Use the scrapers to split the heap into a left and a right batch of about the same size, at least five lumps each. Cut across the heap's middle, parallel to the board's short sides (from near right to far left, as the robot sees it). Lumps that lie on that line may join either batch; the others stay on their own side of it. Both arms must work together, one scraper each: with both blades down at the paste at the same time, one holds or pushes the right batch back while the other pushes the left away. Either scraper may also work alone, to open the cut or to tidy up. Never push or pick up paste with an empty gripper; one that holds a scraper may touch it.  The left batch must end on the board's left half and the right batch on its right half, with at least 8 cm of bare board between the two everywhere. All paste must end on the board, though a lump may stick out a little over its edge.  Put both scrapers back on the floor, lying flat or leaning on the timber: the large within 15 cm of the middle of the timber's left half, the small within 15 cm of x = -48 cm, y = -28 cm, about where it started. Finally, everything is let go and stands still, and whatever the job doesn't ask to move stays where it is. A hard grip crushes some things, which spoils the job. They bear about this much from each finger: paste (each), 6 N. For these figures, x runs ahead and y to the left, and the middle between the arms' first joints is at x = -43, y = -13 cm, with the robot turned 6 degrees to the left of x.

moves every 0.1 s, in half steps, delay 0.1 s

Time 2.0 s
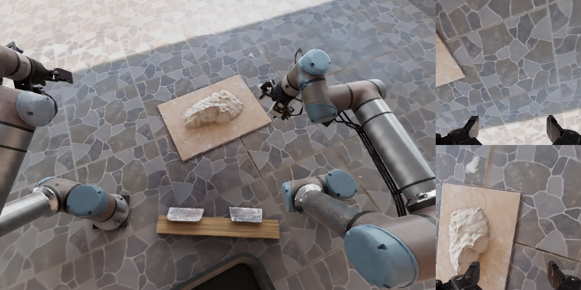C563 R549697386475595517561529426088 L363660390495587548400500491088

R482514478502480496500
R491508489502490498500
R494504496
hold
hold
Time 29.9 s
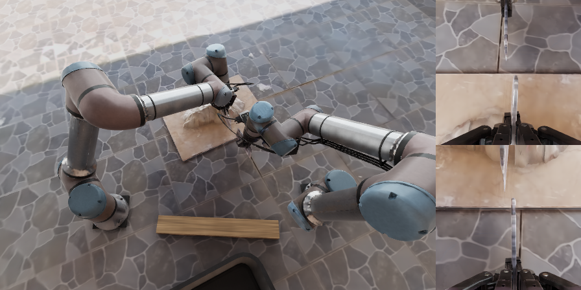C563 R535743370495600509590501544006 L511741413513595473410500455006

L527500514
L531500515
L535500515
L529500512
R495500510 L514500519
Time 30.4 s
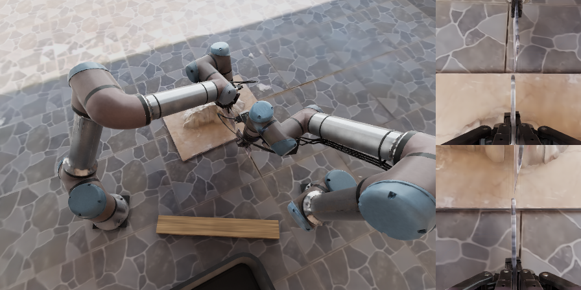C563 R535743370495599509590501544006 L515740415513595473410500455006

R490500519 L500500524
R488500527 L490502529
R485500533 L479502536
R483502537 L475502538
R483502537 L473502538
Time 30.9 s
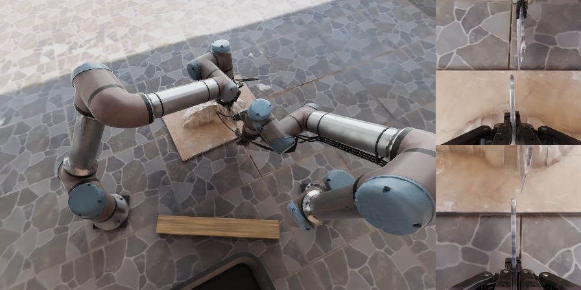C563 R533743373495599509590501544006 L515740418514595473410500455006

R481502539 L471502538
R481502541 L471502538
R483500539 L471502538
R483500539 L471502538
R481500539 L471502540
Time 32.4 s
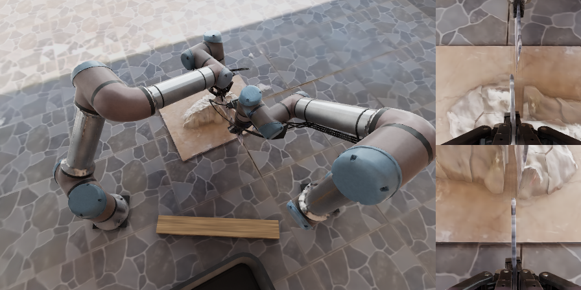C563 R526743387495599509590501544006 L507740433513595473410500455006

R495500510 L515502515
R490502519 L498502520
R490502519 L490502519
R488502527 L480502524
R485502531 L472502528
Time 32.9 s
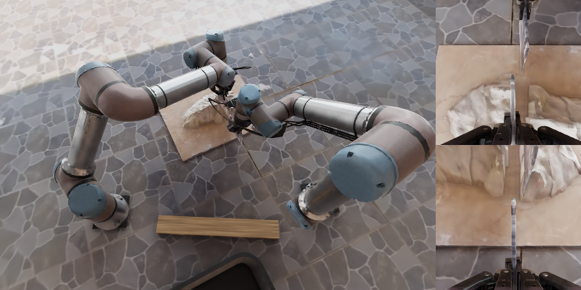C563 R525743389495599509590501544006 L508740435514595473410500455006

R488500527 L474502524
R486500529 L472502528
R485500531 L469502530
R486500527 L474502526
R493500517 L471502514
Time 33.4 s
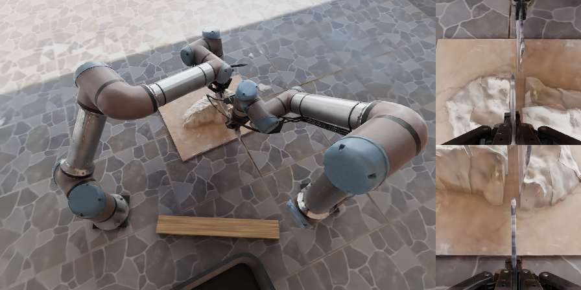C563 R523743394495599509590501544006 L504740438514595473410500455006

R500500506498500504494 L468502499
R506502498496500506494 L465502487
R511502493495500508494 L461500481500500496494
R513502491495500508494 L460500477
R506500502495500508494 L464500479
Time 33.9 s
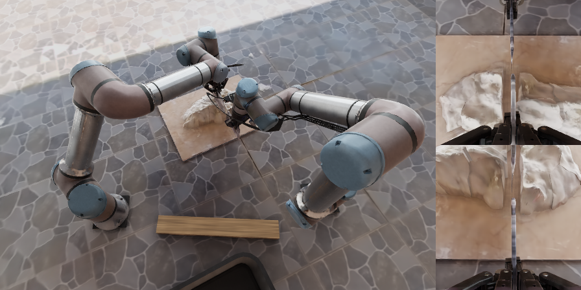C563 R523744395492599507590504544006 L500741437514595473410500456006

R499500516497500508494 L469500483
R492500527498500506494 L475500488502500496494
R487500537498500506494 L479500490
R484500543 L481500492
R482500545498500506494 L481500492
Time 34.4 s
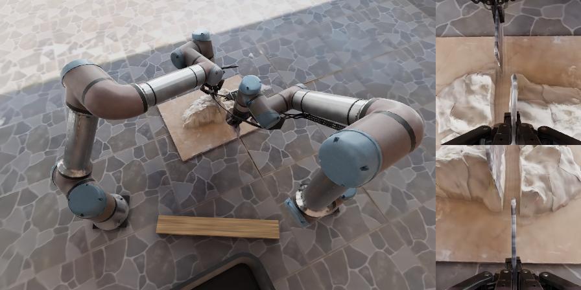C563 R522744398489599506589507544006 L496740435516595473410503456006

R482500545 L481502492502500498494
R485500537 L482502495
R485500537498500504494 L482502495
R485502537 L480504494500500498494
R483502539498500506494 L481504492
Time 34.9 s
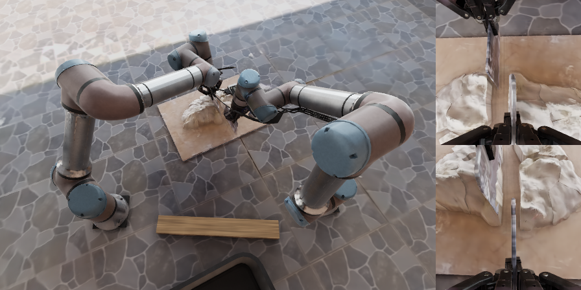C563 R520744404487599505589510544006 L494740434517595474410504456007

R483502541498500506494 L479504492500500496493
R482502543498500506494 L479504492
R482500545498500506494 L479504492
R482500545 L479504492
R485500537 L481506492500500498493
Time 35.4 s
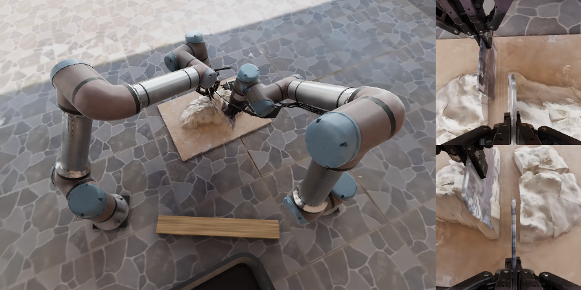C563 R517744411484599503589513544006 L492740433519595475410506456007

R485502537 L482506495
R483502537 L484504495
R481502539 L486504495
R481500541 L486504495
R480500543 L486504495
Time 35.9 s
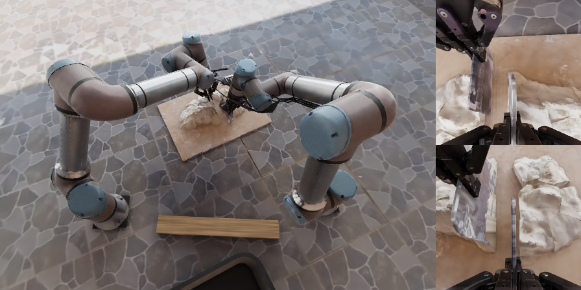C563 R515744417483599503589514544006 L490740432520595475410507456007

R480500543 L486504497
R480500545 L486504497
R483502539 L488504497
R481502539 L488504497500498500493
R481502539 L488506497
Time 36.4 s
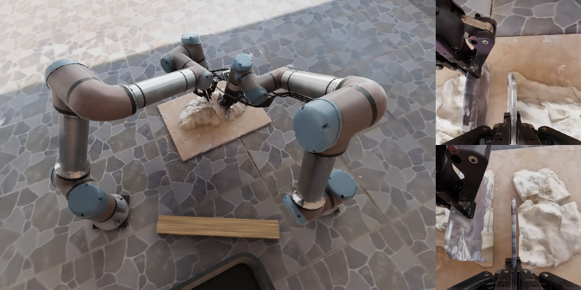C563 R512744423483599503589514544006 L489740432520595475410507456007

R481500541 L488506497
R481500541 L488506497
R480500543 L486506495
R480500543 L486506495500500500493
R480502543 L486506495
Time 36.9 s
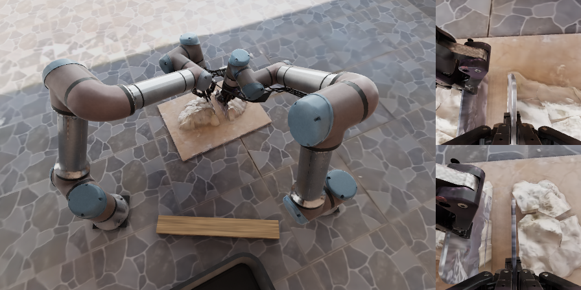C563 R509744430483599503589514544006 L488740431521595476411508456007

R481502539 L486506495
R497502534500502498494 L488506497498500502493
R512502531502502494494 L488506497498500506493
R526502528503504490494 L490506497495500508493
R530502525505504488494 L486506497495500510493
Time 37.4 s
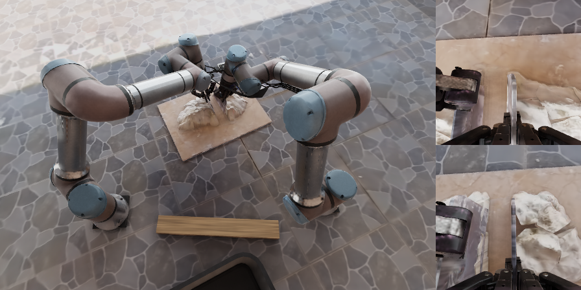C563 R508744435484599504589513543006 L487740431520595476411508456008

R528502520505504488494 L486506495495500510493
R527502518505504488494 L484506495495500510493
R527502516503504488494 L483506493495500510493
R527502514503504490494 L481506492495500510493
R527502514503504490494 L481506490495500510493
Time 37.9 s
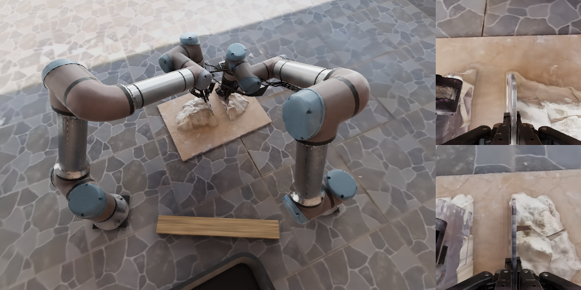C563 R511744438490599506590507542007 L486740430516595474410503456008

R525502514503504490494 L481506490495500510493
R525502514505504490494 L481506490495498510493
R525502514505504490494 L481506490495498510492
R525502514505504490494 L481506492495498510492
R525500514505504490494 L481506492495500510492
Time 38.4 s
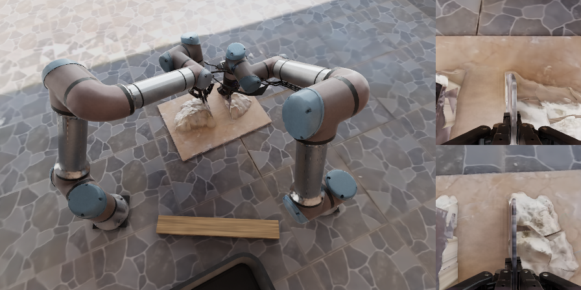C563 R515744440494599508591502541007 L483741429513595472410499456008

R525500516505504490494 L481506492495500510492
R515500509503502492494 L488504495498500506492
R506498502500500496493 L496504498
R496498496 L502504502
R491498491498496500493 L506502504500500500492
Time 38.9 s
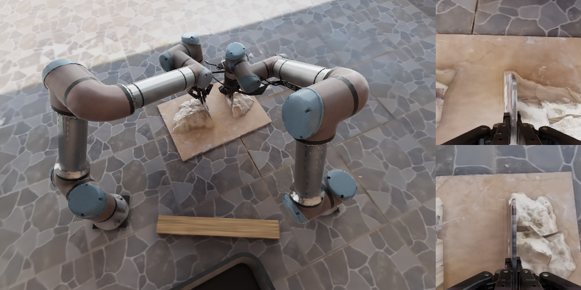C563 R517744442498599510592498539007 L482740428510595471410496456008

R489498489 L508502505
R487500489 L510500505500500498492
R487500489500496502494 L510500505
R487500489 L510500505500500496493
R489500491 L510500505
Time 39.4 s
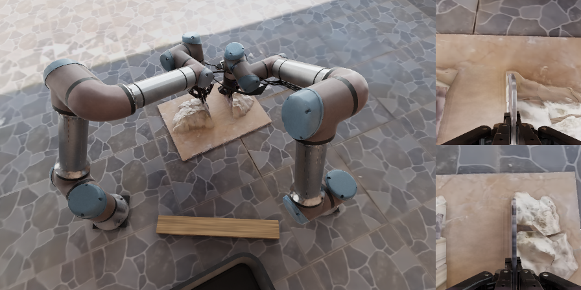C563 R515744441497600509591499541007 L483740429510595471410496456007

R489500491500496502494 L508500505
R491500491 L508500505
R491500491 L508500505
R491498491 L508500505502500498494
R491498491 L508500505
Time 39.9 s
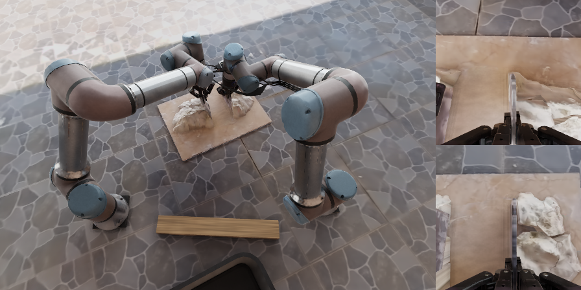C563 R514744440496599509591499542006 L484740429512595471410497456006

R491498491 L508500505
R493498491498498502494 L508500505
R493498491 L506500504500500498494
R493498491 L506500504
R493498493 L508500505
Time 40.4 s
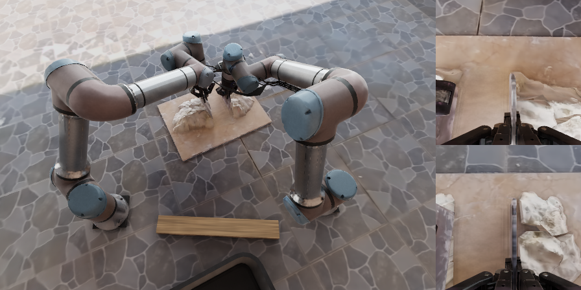C563 R513744440496600509590500543006 L485740430512595472410498456006

R493498493500498500494 L508500505500500498494
R493498493 L506500504
R494498496 L504502502
R496498496
R498498496
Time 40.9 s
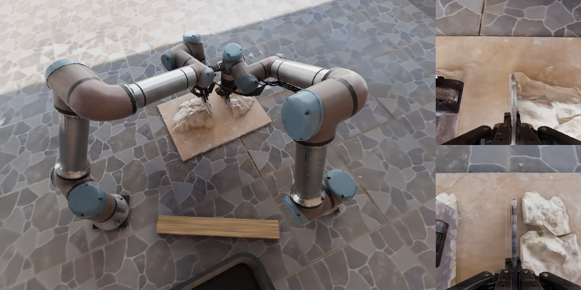C563 R512744439495600509590500543006 L485740430513595472410499456006

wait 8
R505500490 L505498490
R510500479 L510498481
R513500469 L517498469
R515498463 L521496464502500498494
R515498459 L523496460
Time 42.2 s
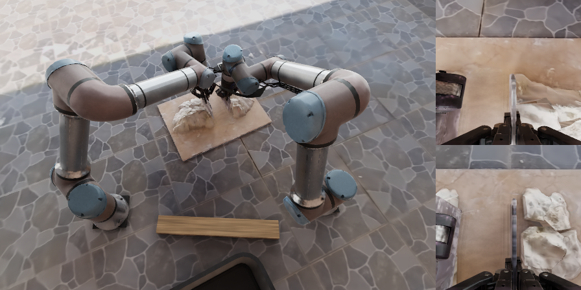C563 R513743436496600508590500544006 L487740428513595472410499456006

R518498457500500502494 L524496458
R515498461 L521496464
R515498461 L521496462
R515496461 L521496462
R515496459 L523496460
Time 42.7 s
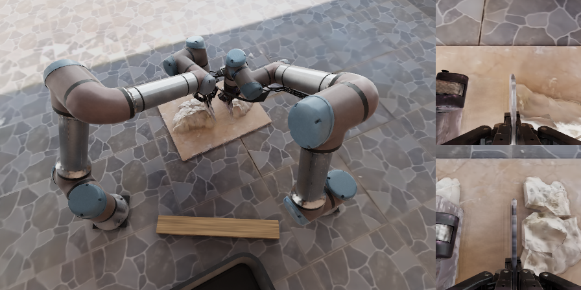C563 R516743430495600508590501544006 L490740422513595472410500456006

R516496457 L524496458
R516498455 L524496458
R518498455 L524496458
R515498461 L521498464
R515498461 L521498464
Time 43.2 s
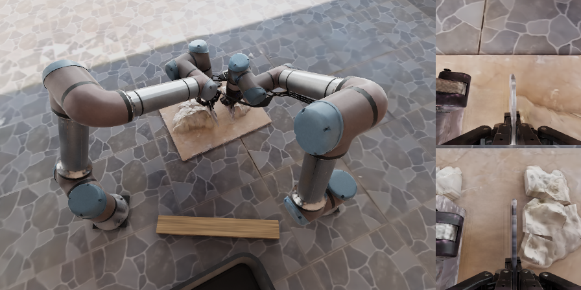C563 R518743423495600508590501544006 L493740416513595472410500456006

R515498461 L521498462500500498494
R515498459500500502494 L523496460
R516498457 L524496458
R516498455 L524496458
R518498455 L524496456
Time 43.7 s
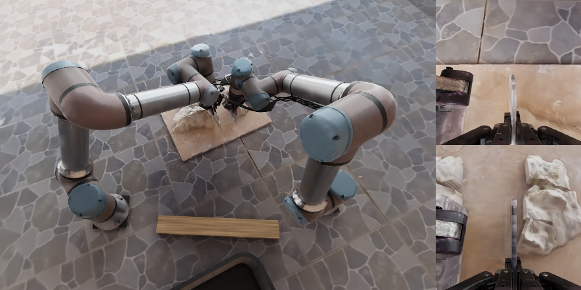C563 R521742416494600508590502544006 L497740410514595472410500456006

R515498459 L521496462
R515498459 L521496462
R515498459 L521496460
R516498457 L522498458
R518498457 L522498456
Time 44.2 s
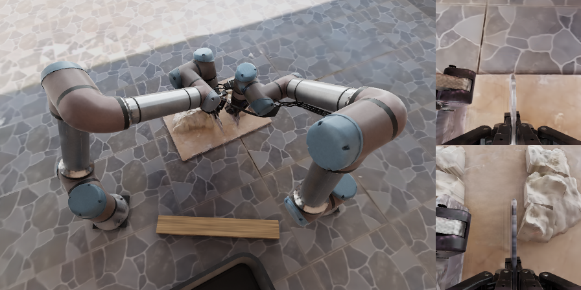C563 R523742410494600508590502544006 L500740405514595472410500456006

R518500455 L522498456
R518500455 L522496454
R518500455 L522496456
R518500455 L522496454
R518500455 L522496454
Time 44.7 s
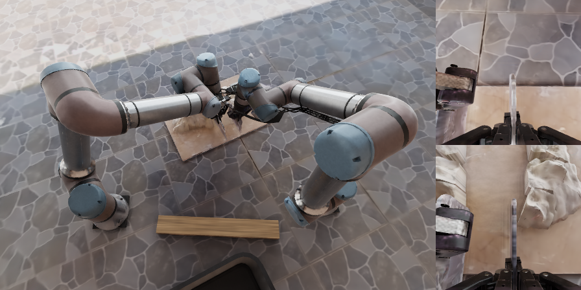C563 R526742404494600508590502544006 L503740398514595472410500456006

R518500455 L520496453
R520500455 L520496453
R520500455 L520496453
R520500455 L520498453502498498494
R520500455 L520498453
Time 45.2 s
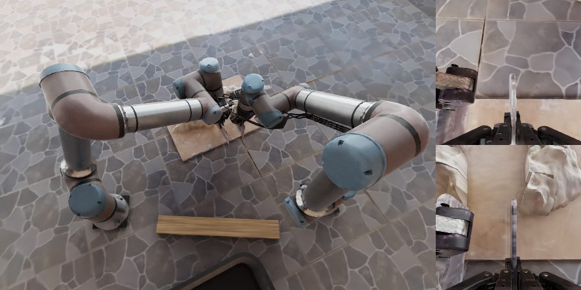C563 R529742397494600508590502544006 L506740391514595472410500456006

R515500465 L517498463
R513500465500496500494 L511498463
R511500465 L507498462502496500494
R511500461500492500494 L503498460502494500494
R510500457500492500494 L502498456502492500494
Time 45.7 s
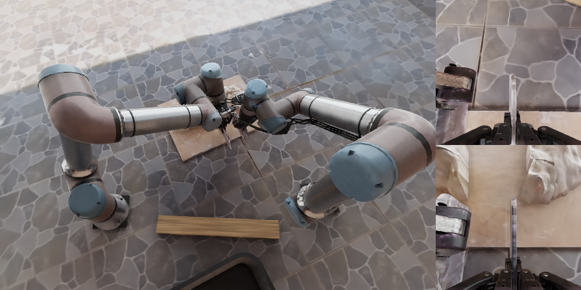C563 R532742391494600508589502545006 L507740386515595473411501455006

R510500453502490500494 L502498454502492500494
R510500451502490500494 L500498454502490500494
R512502451502490500494 L500498454502490500494
R509500463502492500494 L501498464502492500494
R507500462502492500494 L495498463502492500494
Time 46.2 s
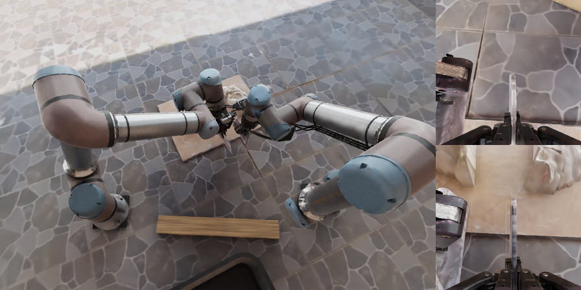C563 R533742384494599508587502549006 L507740379516596475413501451006

R505500462502490498494 L491498463502490500494
R505500458502488498494 L487498459502488500494
R504502456502486498494 L483498457504484500494
R504502452502484498494 L484498455504484500494
R504502452502484498494 L482498454504484500494
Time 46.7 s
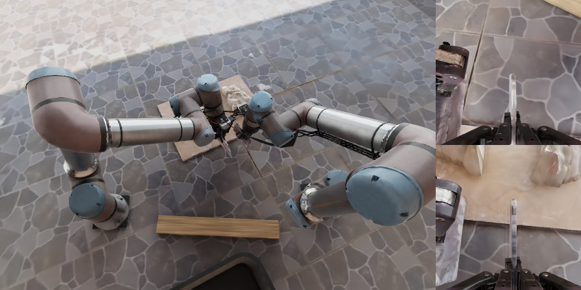C563 R534742378494599509584500554006 L506740373517596477416502445006

R504502450502482498494 L482500454504484500494
R503502460502486498494 L485500463504486500494
R505502458502486498494 L485500463504486500494
R505502458502486498494 L483498460504486500494
R506500456502484498494 L483498459504484500494
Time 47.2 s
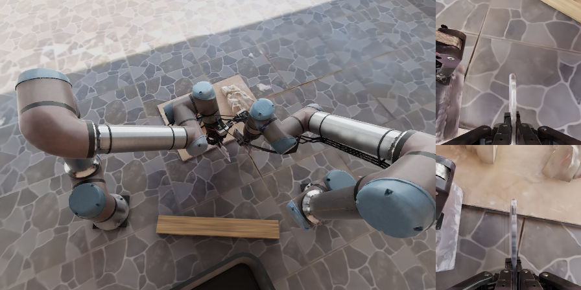C563 R535742371494599510580499560006 L503741367518596480421503439006

R504500454502484498494 L482498456504484500494
R504500452502484498494 L482500454504482500494
R504502450502484498494 L480500454504482500494
R504502450502482498494 L480500454504482500494
R503502458502486498494 L483500462502486500494
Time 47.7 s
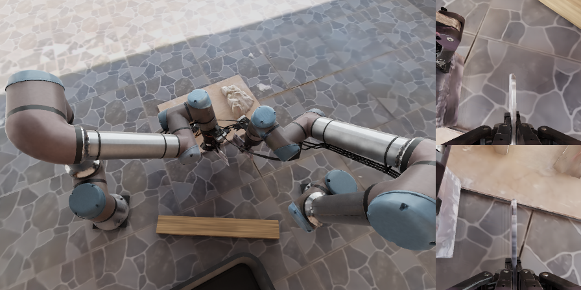C563 R536742364494599510575498567006 L500741360519597484426503432006

R503502458502486498494 L483500462502486500494
R503502458502486498494 L483500460502486500494
R504502456502484498494 L483500459504484500494
R504500454502484498494 L482500456504484500494
R504500452502482498494 L482498456504484500494
